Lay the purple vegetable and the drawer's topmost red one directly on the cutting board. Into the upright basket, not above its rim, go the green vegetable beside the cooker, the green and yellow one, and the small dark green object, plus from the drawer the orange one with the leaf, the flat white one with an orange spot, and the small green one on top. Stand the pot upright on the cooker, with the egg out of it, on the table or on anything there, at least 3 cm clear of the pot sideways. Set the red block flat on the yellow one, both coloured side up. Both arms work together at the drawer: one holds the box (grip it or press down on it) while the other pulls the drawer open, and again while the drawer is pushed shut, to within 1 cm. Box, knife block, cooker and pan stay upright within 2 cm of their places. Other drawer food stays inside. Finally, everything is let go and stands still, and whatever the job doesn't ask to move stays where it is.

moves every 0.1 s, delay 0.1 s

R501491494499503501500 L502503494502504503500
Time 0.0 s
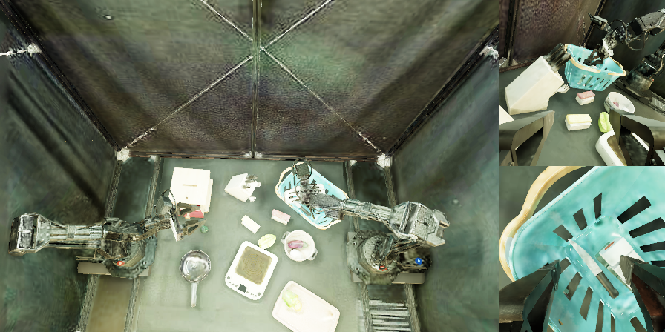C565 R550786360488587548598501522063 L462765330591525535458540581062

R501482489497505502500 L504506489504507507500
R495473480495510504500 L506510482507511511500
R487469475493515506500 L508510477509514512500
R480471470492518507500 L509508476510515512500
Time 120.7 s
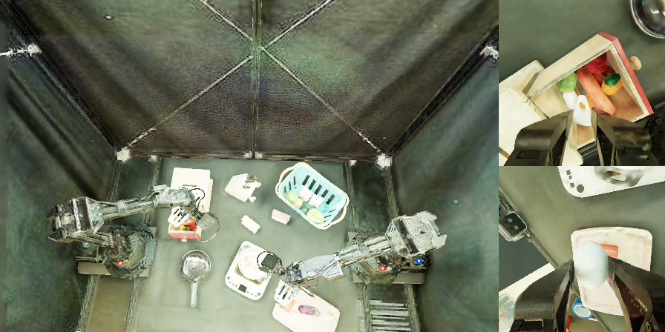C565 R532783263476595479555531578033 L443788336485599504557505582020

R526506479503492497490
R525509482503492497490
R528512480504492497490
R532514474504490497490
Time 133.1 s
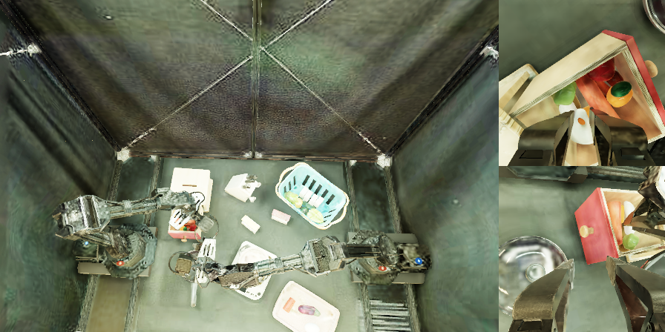C565 R451782302441564549522455586034 L442798336485599504557505582016

L499501499500500500484
L500500499500500500484
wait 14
L501490500
L503481500
L504473500
L507469501
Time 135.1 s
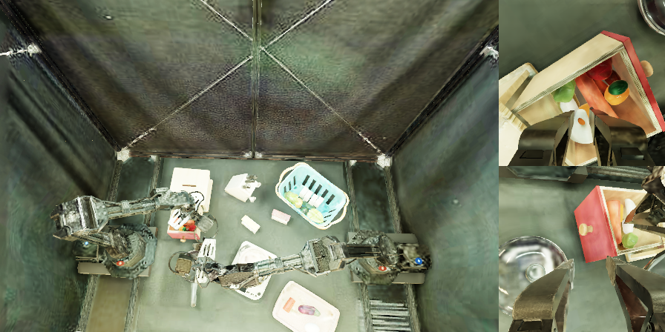C565 R451782302441564549522455586034 L441794335484599504556506583016

L510468501
L510468501
L519463502503496495490
L527459503504491492490
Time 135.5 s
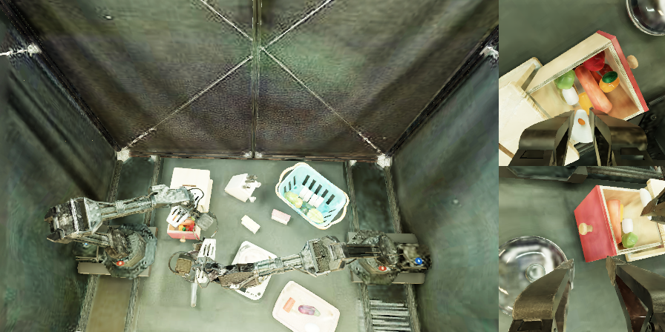C565 R451782302441564549522455586034 L442784335484599504554505584016

L540456505505486488490
L548456506505484486490
L555458507504483485490
L558462507504483486490
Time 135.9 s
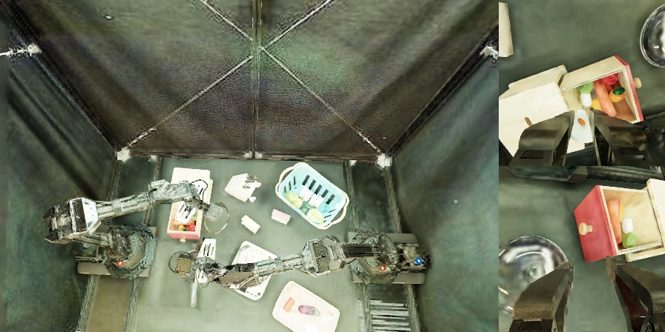C565 R451782302441564549522455586034 L456770337497600508536494593016

L553469506503485487490
L549473506502488488490
L545476506502489489490
L545476507502489489490
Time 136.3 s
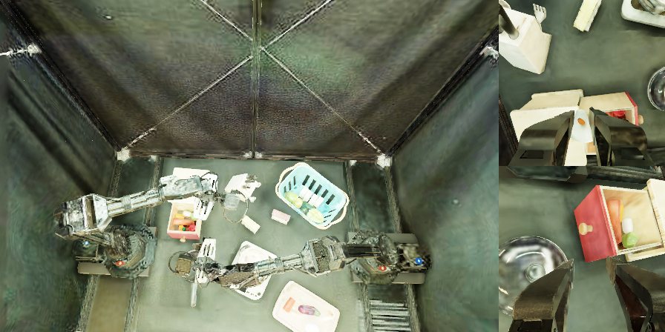C565 R451782302441564549522455586034 L472762339507599510518488598016

L546478506501489488490
L545478506501489488490
L546479506501489488490
L547479506501489488490
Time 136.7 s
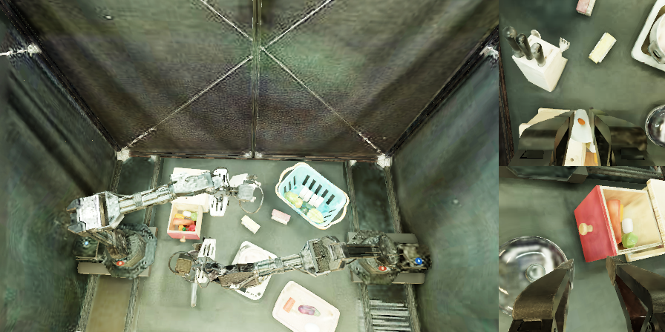C565 R451782302441564549522455586034 L486757341516598513501487599016

L546479506500489487490
L546480506500489487490
L547481507500489487490
L547481506500489487490
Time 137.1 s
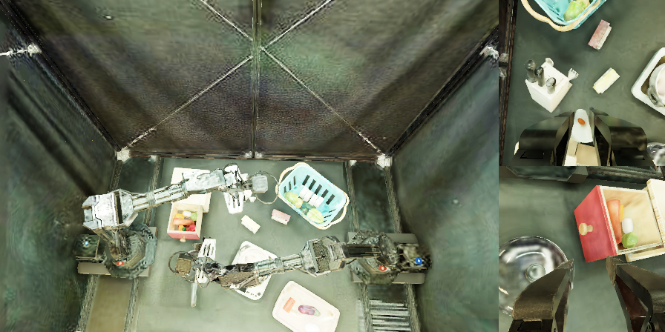C565 R451782302441564549522455586034 L500753343525596514485489598016

L546482506500489487490
L546484506499490487490
L546484506499490487490
L546486507499490487490
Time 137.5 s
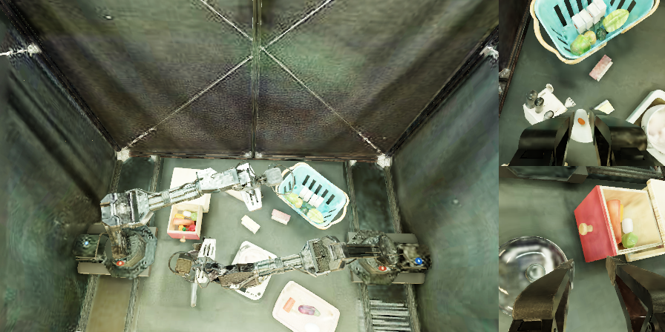C565 R451782302441564549522455586034 L515751345534593516470494595016

L547487506499490486490
L546488506499490486490
L545491507498490486490
L545493506498490485490
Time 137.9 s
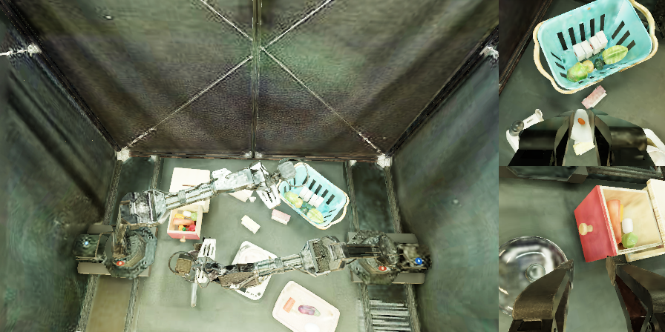C565 R451782302441564549522455586034 L529752347542589518456502590016

L544494507498490485490
L542497506498491485490
L541500505498491485490
L539502506498491486490
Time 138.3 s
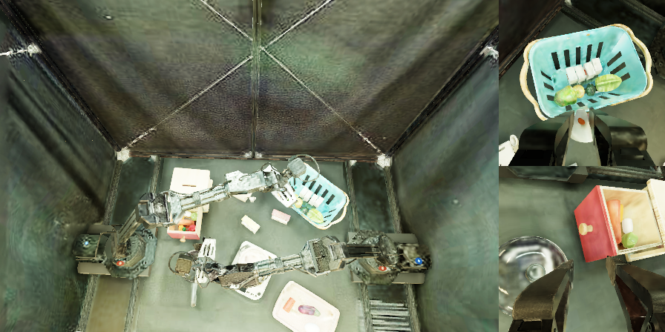C565 R451782302441564549522455586034 L543758349551584520446513583016

L534507506500495489490
L531510505501498492490
L529514505501499494490
L522503503502500494490
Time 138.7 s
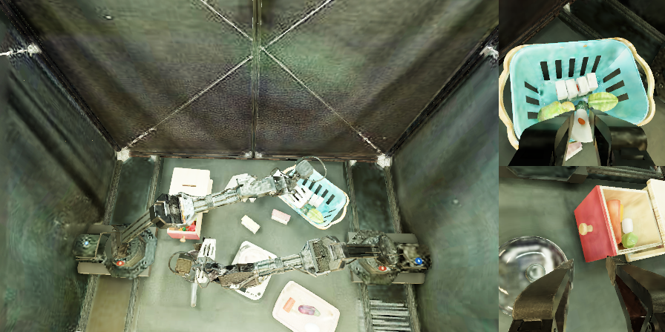C565 R451782302441564549522455586034 L553769351554581521442519579016

L517505502502501494490
L516510503502500495490
L516518502502500496490
L512510502502500496490
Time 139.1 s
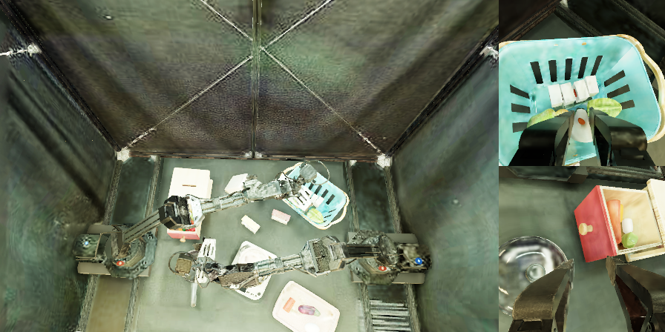C565 R451782302441564549522455586034 L557780352554581521441519579016

L511505502502501495490
L509506501502501495490
L507510501502501497490
L506505501502500497490
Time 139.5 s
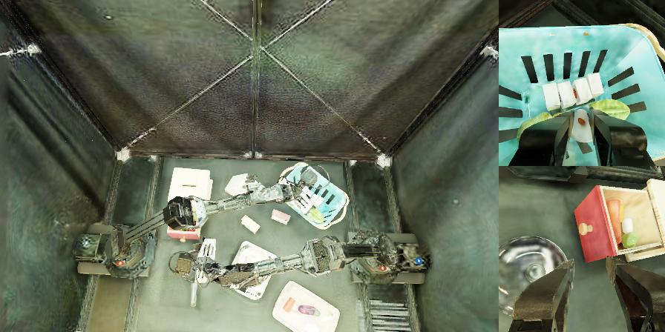C565 R451782302441564549522455586034 L559787352556580521442520579016

L506501501502500497490
L506498502502501497490
L506497500502501497490
L505494502502501497490
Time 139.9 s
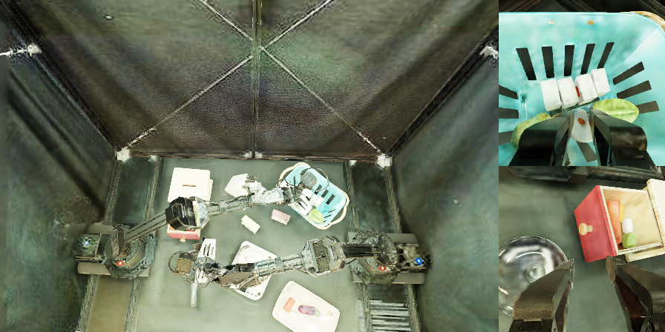C565 R451782302441564549522455586034 L560792352556580521442519579016

L505493502502501497490
L505495502502500497490
L505495502502500497490
L505493502502501497490
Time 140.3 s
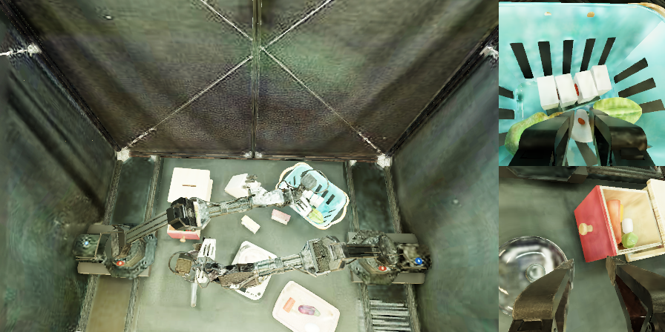C565 R451782302441564549522455586034 L561795352556580522442520579016

L504491502502501497490
L504489502
L503487501
L503486503
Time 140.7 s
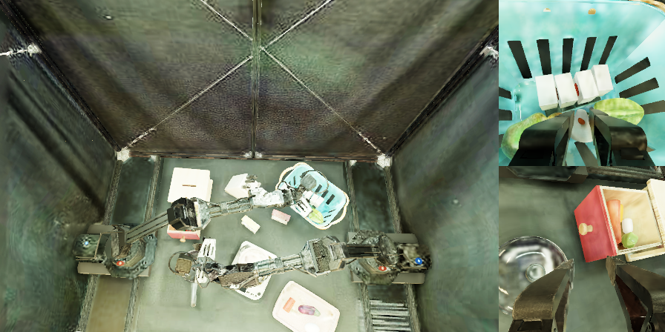C565 R451782302441564549522455586034 L561796352557580521442520579016

L503487502
L503487501
L504486501501501498514
L503487502501500498512
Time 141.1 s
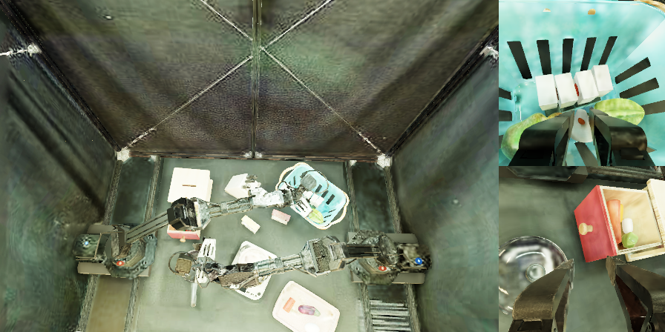C565 R451782302441564549522455586034 L561796352557579522443519580017

L502489501500500498509
L502491500
L502491500
L502492501
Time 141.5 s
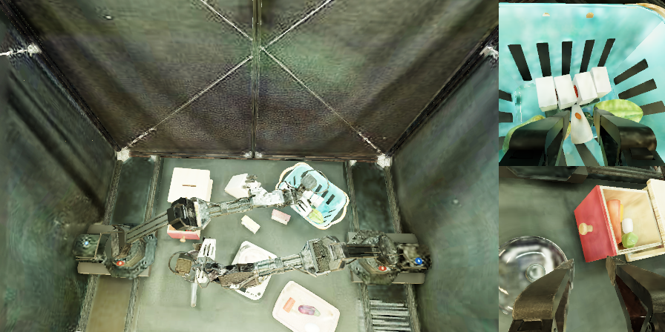C565 R451782302441564549522455586034 L561795352557579522443520580026

L501493501
L501496501
hold
hold
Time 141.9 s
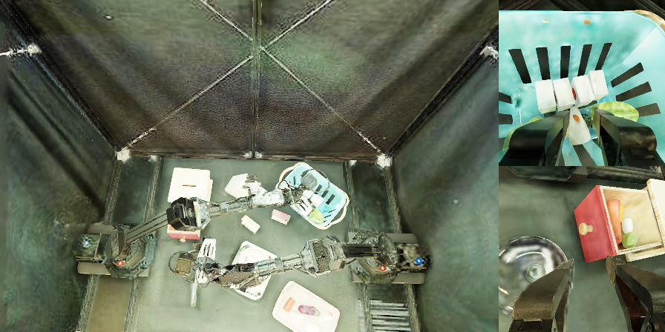C565 R451782302441564549522455586034 L562793352558578522443520580026

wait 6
L499502501
hold
hold
hold
hold
R499502503496501500500 L495489498
R498502506492503500500 L491476497
R496502510489504501500 L483468494497498503500
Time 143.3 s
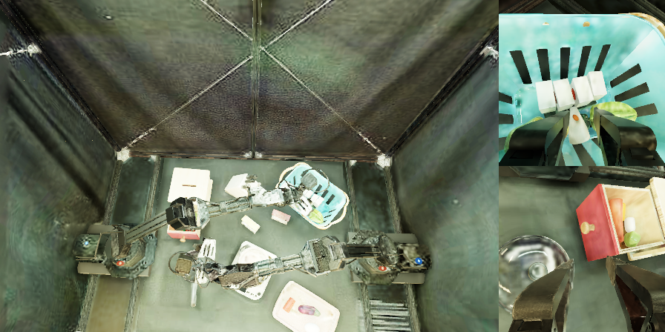C565 R451783300441566546522459588034 L561789352559578522443521580026

R496503515487505501500 L476469493494496505500
R496505518488505501500 L473474493492495506500
R496505517488505501500 L468480493492494506500
R496507515488504500500 L463485493492493507500
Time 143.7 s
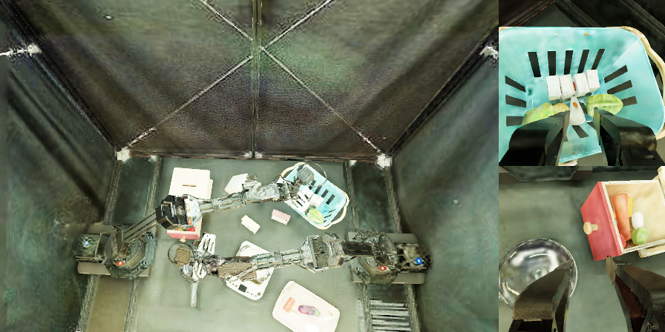C565 R450782304442572539527472592034 L553777350554582519439523576026

R496507513487504500500 L460488492492493507500
R497509511492503500500 L472495494494496505500
R498512512493503499500 L471498495494496506500
R497513510492503499500 L464502493493494507500
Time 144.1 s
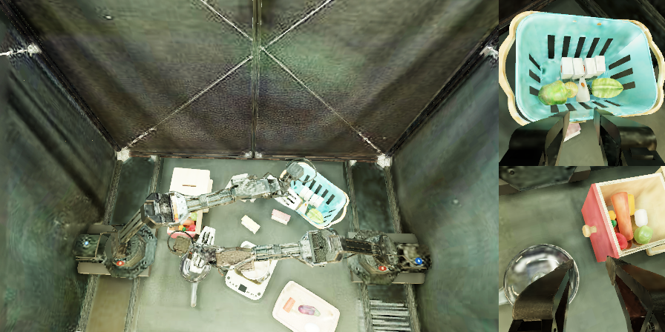C565 R449782306442575532530484594034 L542771348549586516433525570026

R497513512490503499500 L458498491492493508500
R498513512493503499500 L470500494494495506500
R499513511497502499500 L470504494494496506500
R499512506 L463507492493494508500
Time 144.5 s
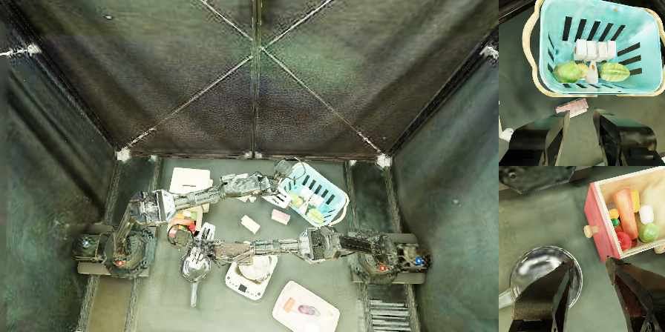C565 R449782308443577527532492594034 L531768346544589513428526564026

R499511504 L457505491492493508500
R500512504 L469506494495495506500
R500512504 L468508494495495507509
R500510504 L463510492493495508509
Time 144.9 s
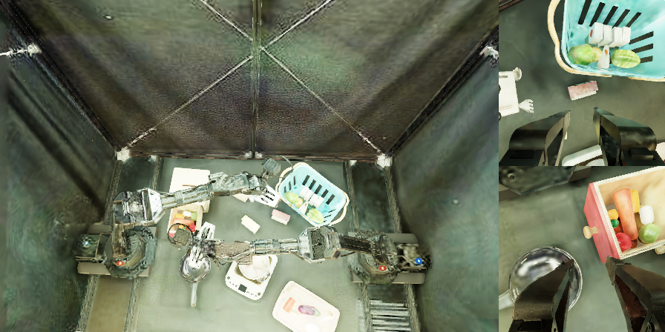C565 R448783308443578526532492594034 L520766344539592510423526558029

R501507504 L457509491492494509505
R500503504 L469510494494495508500
L468512493495494508500
L463513491494494509500
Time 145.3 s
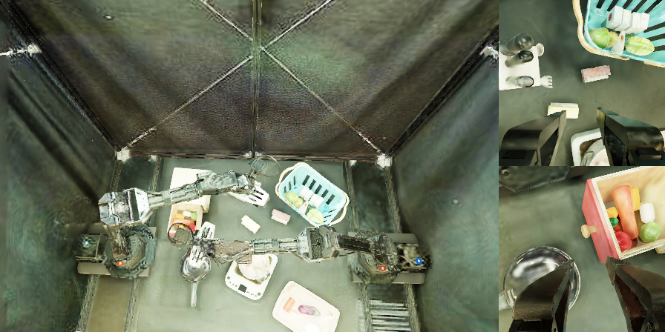C565 R449785309443578527533492594034 L508765342533594507418525552034

L456512490493493510500
L468512494494495508500
L468514494494495508500
L462517492494494510500
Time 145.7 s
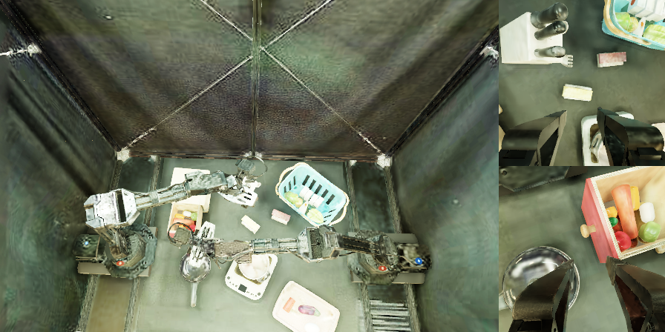C565 R449785309443578527533492594034 L497764340527596503414523546034

L456516491493492511500
L468516493495494509500
L468516493495495508500
L463518491494494510500
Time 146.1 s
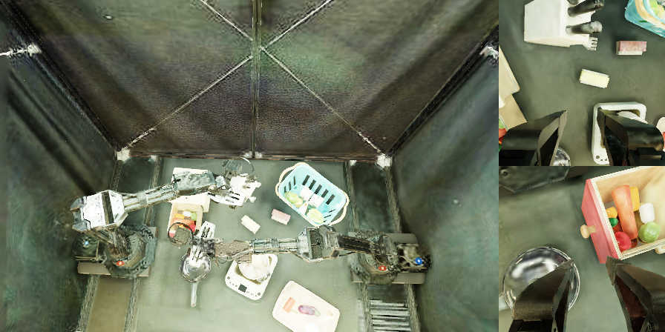C565 R448785309443578527533492594034 L485765338522598501410520539034

L456519490493492511500
L468518493494494509500
L468520492494495510500
L463521491494494511500
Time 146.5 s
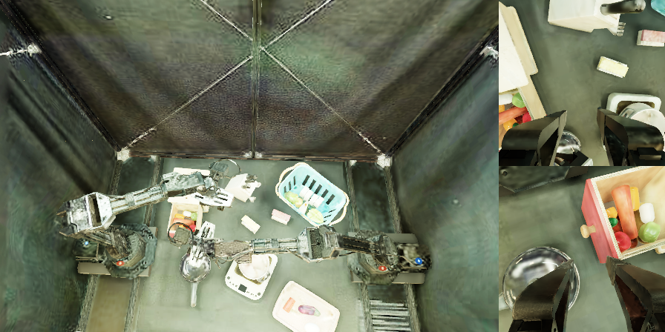C565 R448785309443578527533492594034 L474766336516599497406516532034

L457522490494493512500
L468520492495494510500
L468522491495494510500
L463525490494494512500
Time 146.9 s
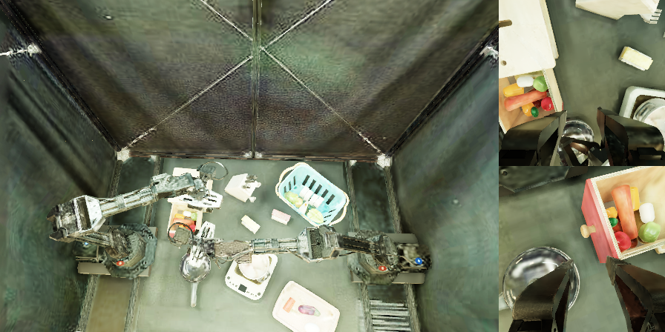C565 R448785309443578527533492594034 L463769334510599495404511525034

L457528489493493513500
L469522492494494510500
L470527491494494511500
L468531490494494512500
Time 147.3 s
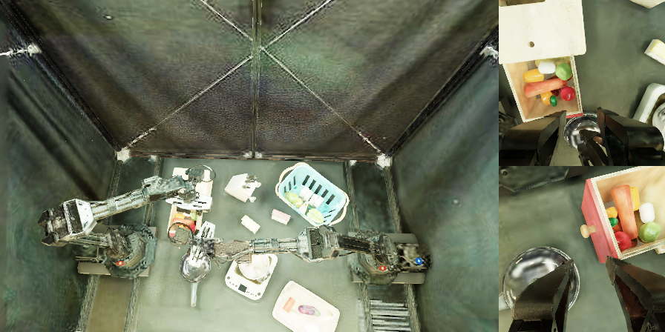C565 R448785309443578527533492594034 L452773332504600491402505518034

L467533490494494513500
L472529491495494511500
L478529493496495510500
L483528493496496509500
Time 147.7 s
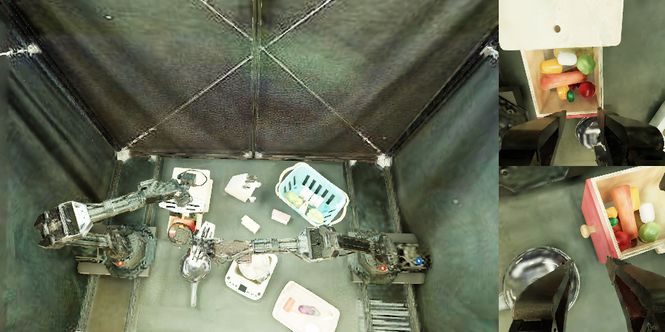C565 R448785309443578527533492594034 L444779330498599488401499512034

L487526494496497508500
L488524494496497508500
L489523494496497509500
L488523494496498509500
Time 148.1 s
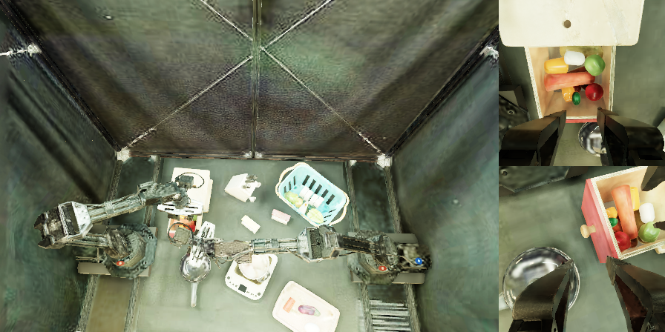C565 R448785309443578527533492594034 L442783329496599488400497509034

L489522494496498508500
L488522494496498508500
L489521494496498508500
L489519494496498508500
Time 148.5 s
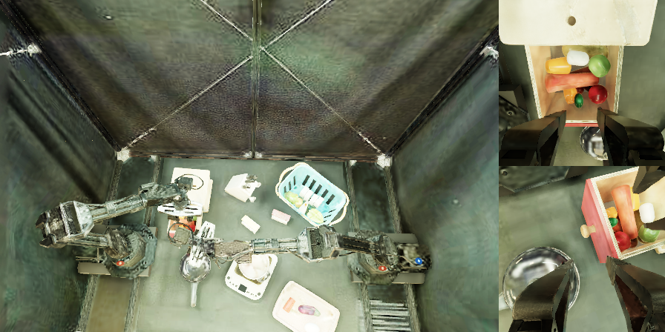C565 R448785309443578527533492594034 L441786329495599487400496508034

L491516495496498508500
L492514495496499507500
L492514495496499507500
L492513495497499507500
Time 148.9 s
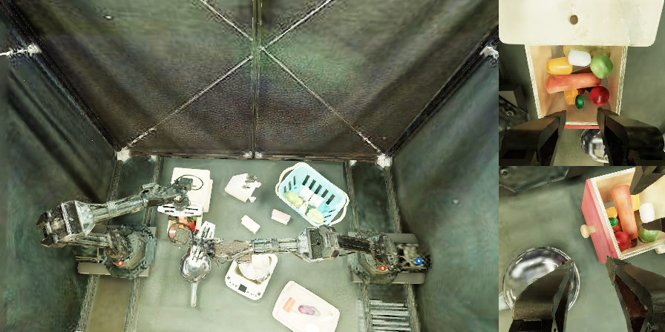C565 R448785309443578527533492594034 L441786329494599487400495508034

L492513495497499507500
L493510496497499505500
L496506497498500503500
L497503498
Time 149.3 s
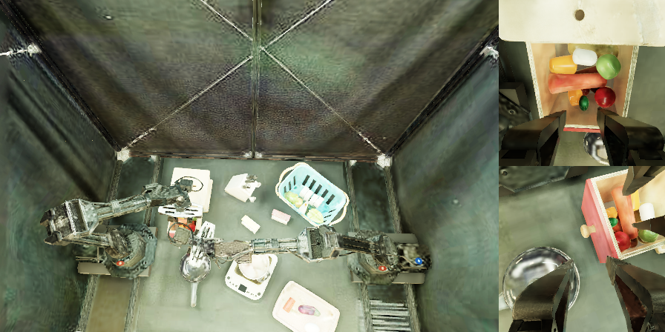C565 R448785309443578527533492594034 L439789328489598484401490507034

hold
hold
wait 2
L499508499500498501500
L498514498500496502500
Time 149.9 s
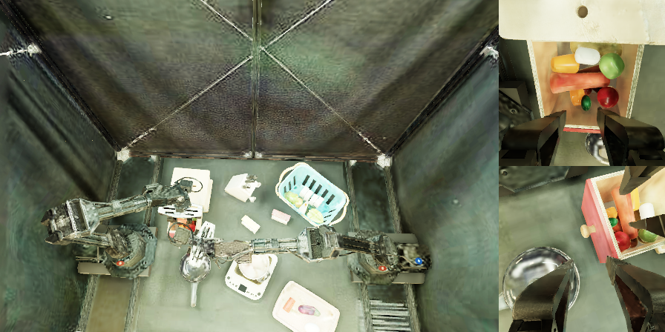C565 R448785309443578527533492594034 L439790327488598484401489507034

L498517497500495502500
L498516497501495502500
L499513497501496501500
L500508498
